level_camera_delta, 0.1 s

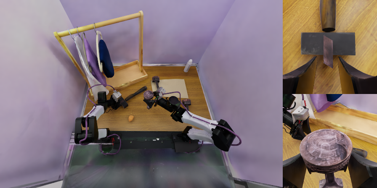R 46 740 392, -82 0 57, 57 1 82, 70. L -192 924 425, 63 58 52, 64 -1 -77, 41. Camera 976, 0 87 49, 100 0 0

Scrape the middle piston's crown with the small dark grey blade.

R499485502504500505460 L500500500500500500499
